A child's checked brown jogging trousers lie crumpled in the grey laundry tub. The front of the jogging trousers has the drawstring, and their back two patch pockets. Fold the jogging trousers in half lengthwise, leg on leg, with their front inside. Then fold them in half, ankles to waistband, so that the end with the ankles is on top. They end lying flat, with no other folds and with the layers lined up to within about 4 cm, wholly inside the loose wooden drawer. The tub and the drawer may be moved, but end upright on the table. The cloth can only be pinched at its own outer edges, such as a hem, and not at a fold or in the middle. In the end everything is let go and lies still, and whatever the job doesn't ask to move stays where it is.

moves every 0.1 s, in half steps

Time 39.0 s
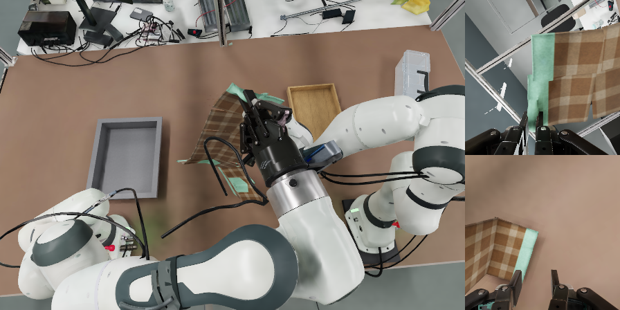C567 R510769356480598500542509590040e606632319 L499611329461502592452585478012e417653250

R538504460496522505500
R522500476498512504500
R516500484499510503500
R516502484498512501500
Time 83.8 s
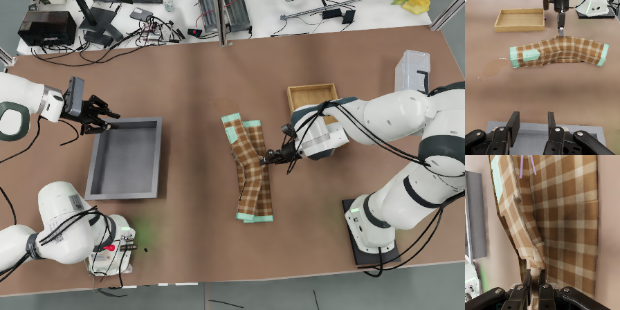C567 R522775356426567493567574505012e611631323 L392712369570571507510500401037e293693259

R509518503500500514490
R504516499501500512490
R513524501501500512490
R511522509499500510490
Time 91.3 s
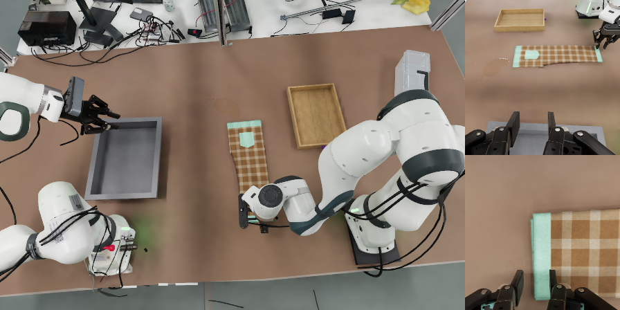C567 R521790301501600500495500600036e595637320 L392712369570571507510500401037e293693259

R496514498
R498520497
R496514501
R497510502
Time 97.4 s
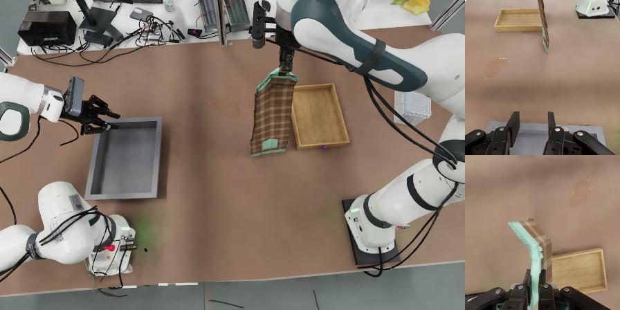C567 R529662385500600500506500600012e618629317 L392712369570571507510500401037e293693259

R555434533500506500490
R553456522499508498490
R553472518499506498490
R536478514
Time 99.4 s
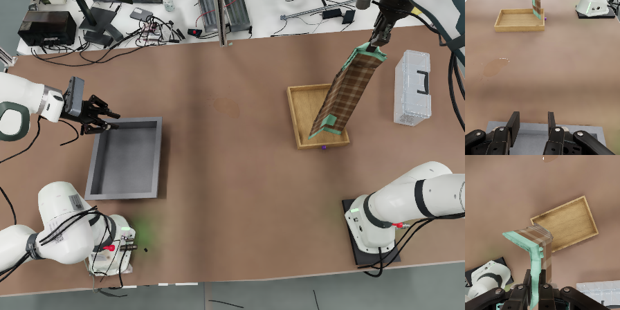C567 R587650393500600499527500596012e637629301 L392712369570571507510500401037e293693259

R530504502
R532504505
R519500504
R514500500
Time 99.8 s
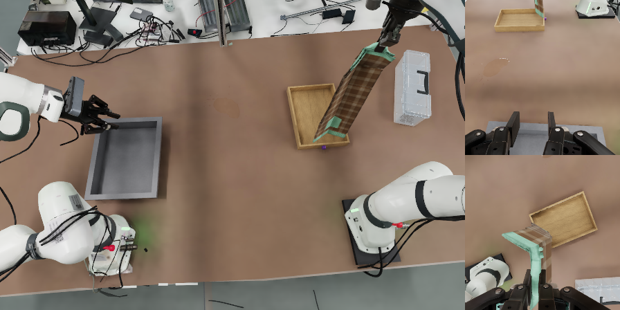C567 R592650393501600499527500596012e639629299 L392712369570571507510500401037e293693259

R516502502
R518502502
R516502502
R513502501
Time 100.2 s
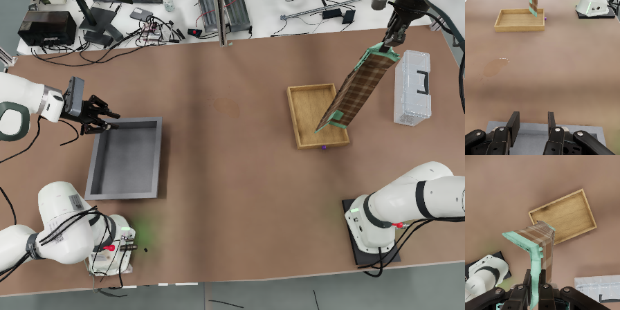C567 R595650393501600499527500596012e640629298 L392712369570571507510500401037e293693259

R514500503
R514500503
R508500502
hold
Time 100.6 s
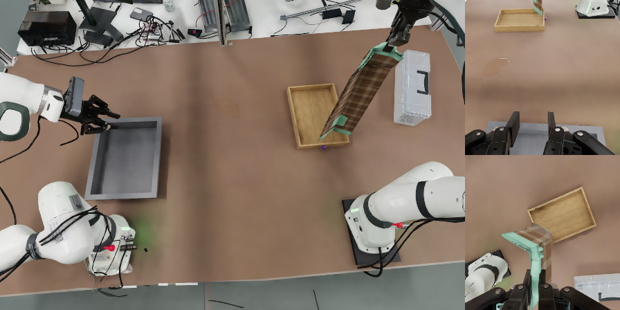C567 R597650393501600499527500596012e640629298 L392712369570571507510500401037e293693259

hold
hold
hold
hold
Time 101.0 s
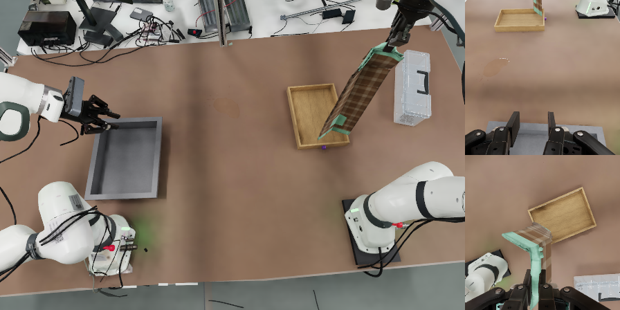C567 R598650393501600499527501596012e640629298 L392712369570571507510500401037e293693259

hold
R496524505
R497544509501502502490
R496558512
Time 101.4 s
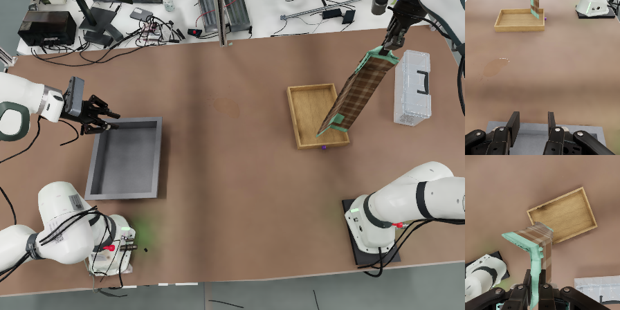C567 R597656395500600499527501596012e641630297 L392712369570571507510500401037e293693259

R497552509
R498548511
R498550516
R497546521500496500490
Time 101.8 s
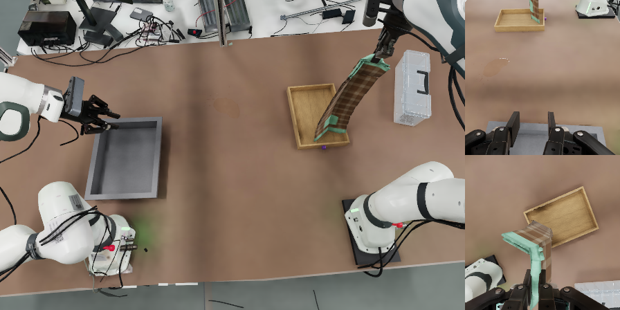C567 R596667398500600499527501596012e643630295 L392712369570571507510500401037e293693259

R497540524500494500490
R497536531500494500490
R497536535500492500490
R496534534500492500490
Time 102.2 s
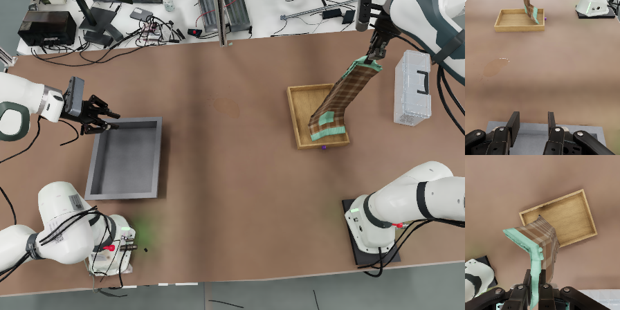C567 R596675404500600499522501598012e642630298 L392712369570571507510500401037e293693259

R498532533500492500490
R497526528500494500490
R497524528500496500490
R497520524500496500490
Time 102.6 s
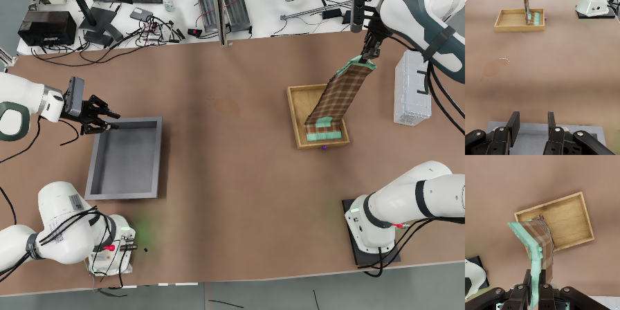C567 R595681410500600499517501598012e640629302 L392712369570571507510500401037e293693259

R497520524500496500490
R497520524500496500490
R498518526500496500490
R498516526500496500490
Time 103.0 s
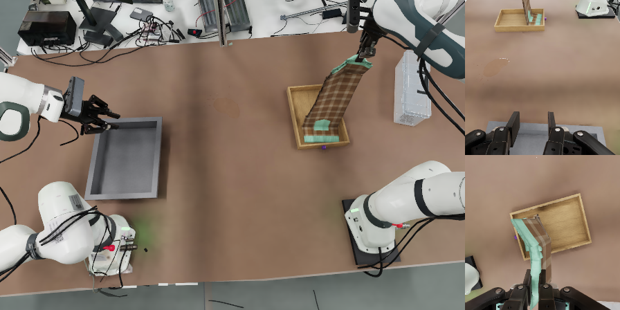C567 R595685415500600499514501599012e638628306 L392712369570571507510500401037e293693259

R497514528501496502490
R496514529500496500490
R494514528500496500490
R494512530
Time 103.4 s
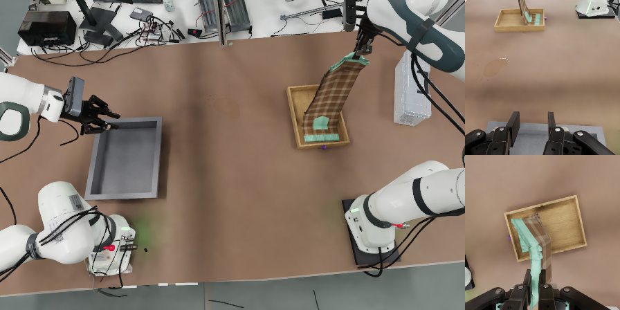C567 R594688421500600499512501599012e636628310 L392712369570571507510500401037e293693259

R494510530501496502490
R497510531
R495512532498496501490
R493514533498496501490
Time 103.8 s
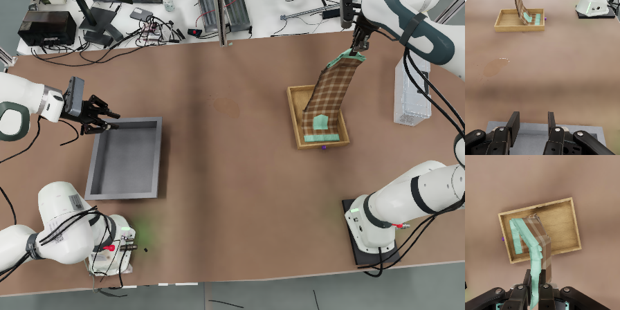C567 R593691427500600499509501600012e633628315 L392712369570571507510500401037e293693259

R494516535500496500490
R495522539500494500490
R494528545500494500490
R494540552500494500490
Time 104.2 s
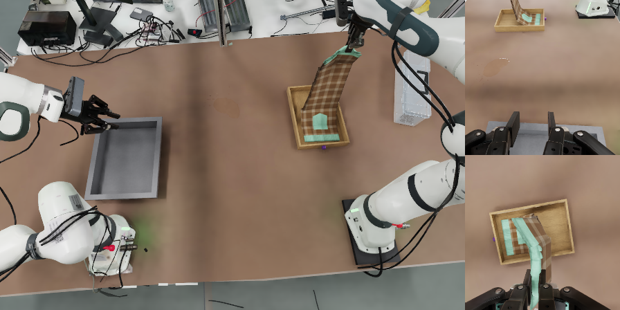C567 R592697436500600500504500600012e629629322 L392712369570571507510500401037e293693259

R492546553500494500490
R494530535
R495528537498496501490
R494534542499492503490
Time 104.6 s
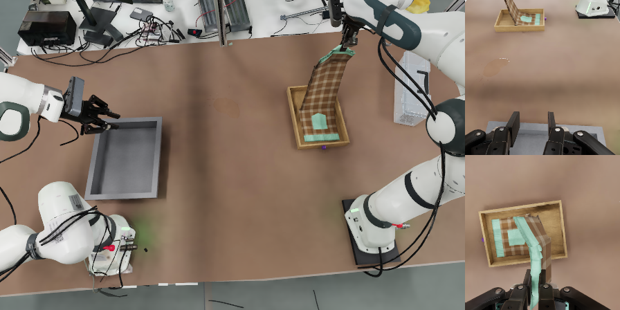C567 R591704444500600499500501600012e625630329 L392712369570571507510500401037e293693259

R497534538
R496542534500496500490
R494542530500494500490
R496536527
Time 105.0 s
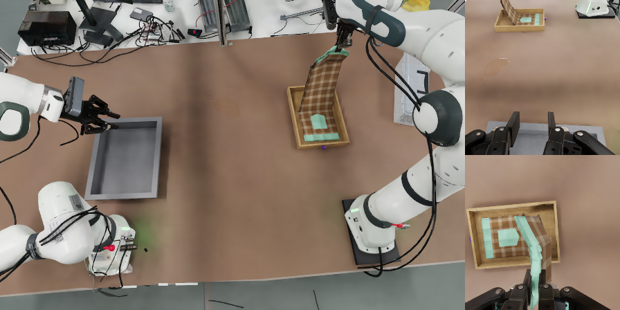C567 R590714451500600499496501600012e621633336 L392712369570571507510500401037e293693259

R498540523500496500490
R498532516501494502490
R498542516499494503490
R499530513
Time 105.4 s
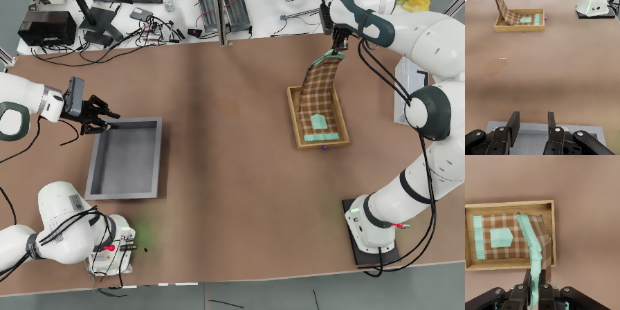C567 R590722455500600499492501600012e619634340 L392712369570571507510500401037e293693259

R498516511
R498512508500498500490
R498522508
R499522510500498500490
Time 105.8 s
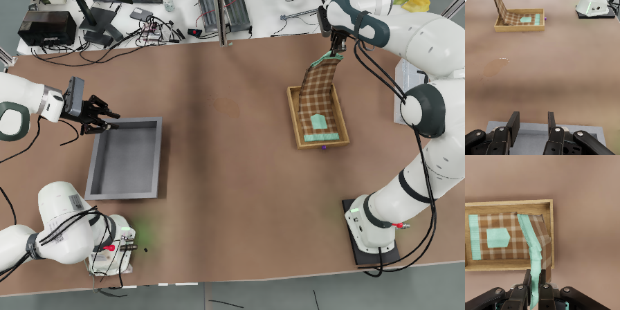C567 R590725456500600499491501600012e617635342 L392712369570571507510500401037e293693259

R500514507
R499510506
R499514506501498502490
R497516507
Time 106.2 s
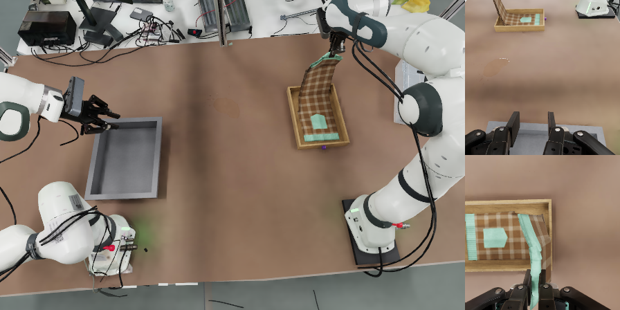C567 R590728457500600500490500599012e617636343 L392712369570571507510500401037e293693259

R498512504
R499504503
hold
hold
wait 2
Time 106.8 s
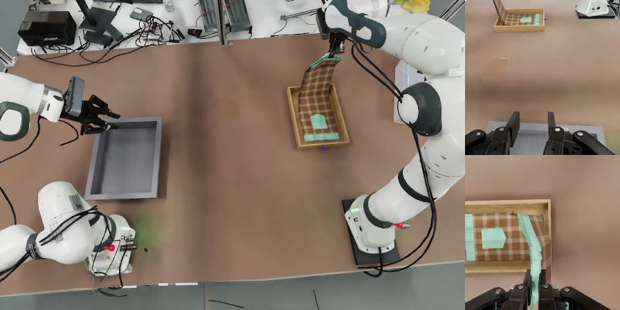C567 R590729458500600500490500599012e617636343 L392712369570571507510500401037e293693259

hold
R509514475
R517528450
R519528449
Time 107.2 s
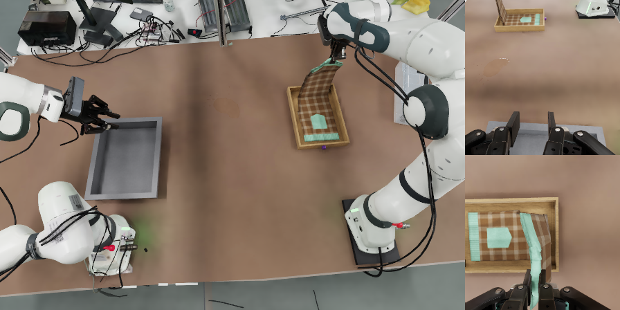C567 R592732452499600499490501599012e619634340 L392712369570571507510500401037e293693259

R516526451
R515532450
R515532454
R513532455
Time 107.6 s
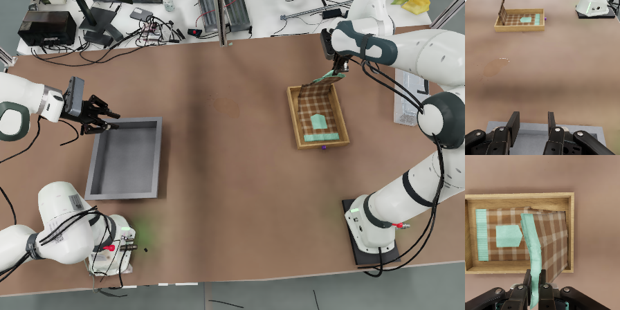C567 R595738442499600499490501599012e623631333 L392712369570571507510500401037e293693259

R511538452
R509538456
R507540460
R507542457
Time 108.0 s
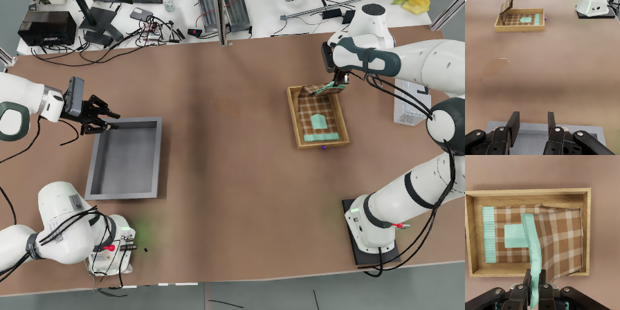C567 R597746433499600499490501599012e626630328 L392712369570571507510500401037e293693259

R505540461
R503540462
R505542456
R505542461
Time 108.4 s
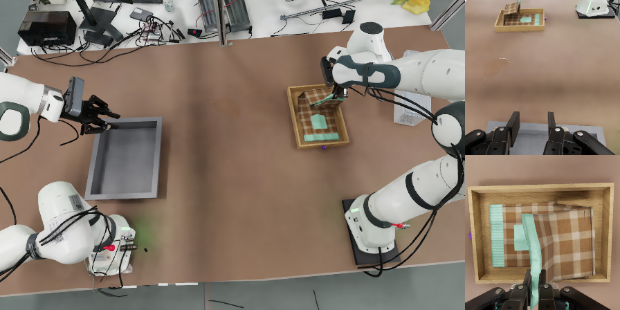C567 R598756425500600499490501599012e627630326 L392712369570571507510500401037e293693259

R503542462
R504544459
R503542462
R505542463
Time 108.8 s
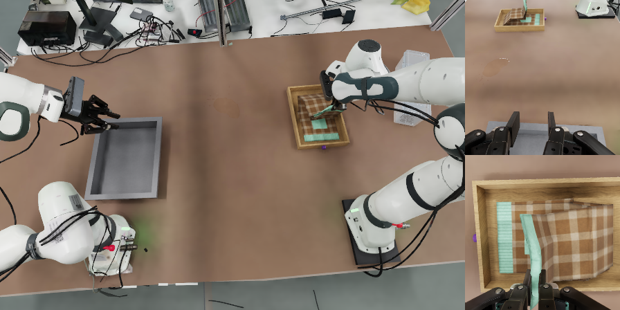C567 R599765417500600499490501599012e628629325 L392712369570571507510500401037e293693259

R504544459
R503544462
R501544466
R503548465
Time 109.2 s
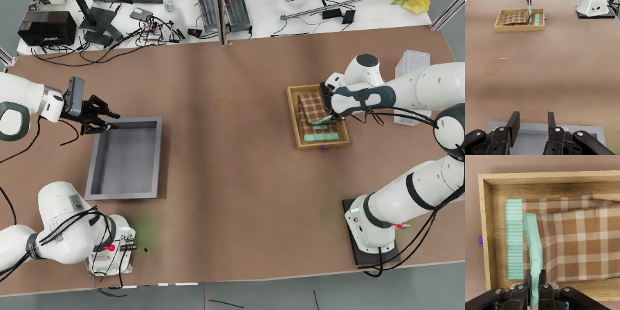C567 R600774409500600499490501599012e627629325 L392712369570571507510500401037e293693259

R503546465
R501540468
R500536471
R498528479
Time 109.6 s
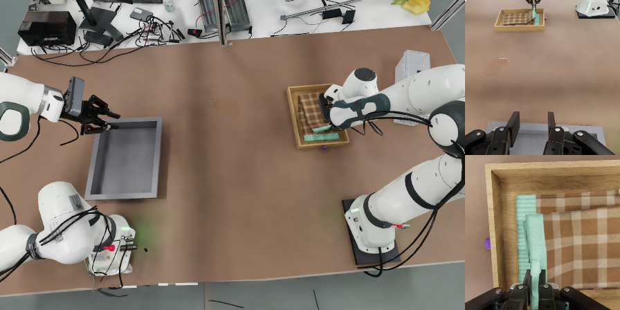C567 R600782403500600499490501599012e625630328 L392712369570571507510500401037e293693259

R499526484500498500490
R500522486
R501528480
R499518488
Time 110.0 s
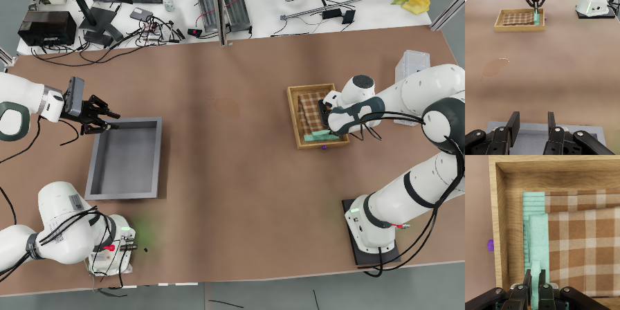C567 R601787400500600499489501599012e623631330 L392712369570571507510500401037e293693259

R499512491
R499512491
R499516488
R498516489
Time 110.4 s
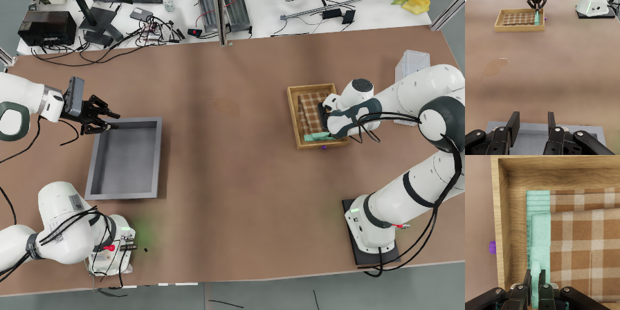C567 R601789398500600499489501599012e622631332 L392712369570571507510500401037e293693259

R499512491
R501512490
R502512492
R499508496500500500520
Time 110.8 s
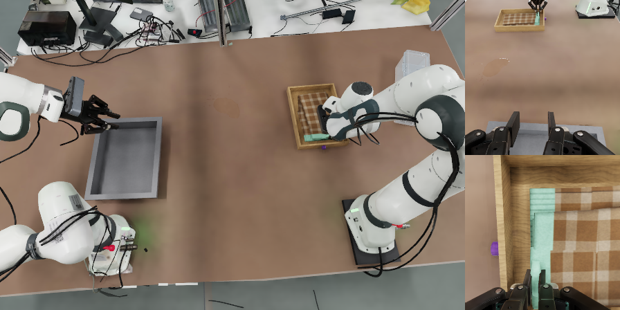C567 R601791396500600499489501599012e621632333 L392712369570571507510500401037e293693259

R498504497500500500520
R497500499500500500520
R499500498500500500511
hold
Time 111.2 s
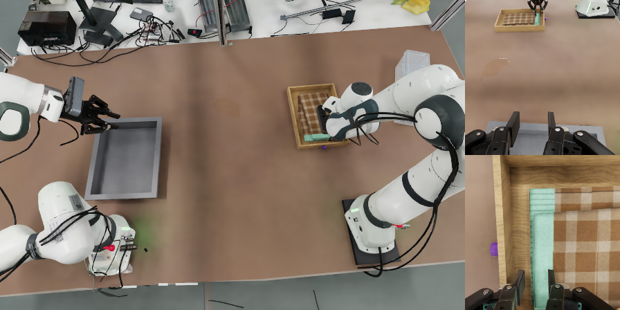C567 R601792397500600499489501599032e621632333 L392712369570571507510500401037e293693259

hold
hold
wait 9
R500458500
R500416500
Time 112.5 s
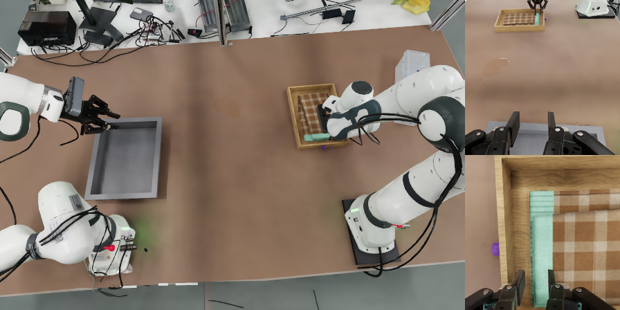C567 R600787397500600500489500599032e624631329 L392712369570571507510500401037e293693259

R506390506
R513398513
R517414532
R517414539
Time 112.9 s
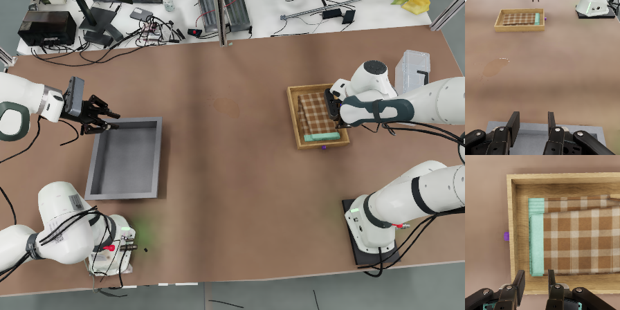C567 R602766401499600500489500599032e637628313 L392712369570571507510500401037e293693259

R522412543
R523414542
R523414545
R521414546
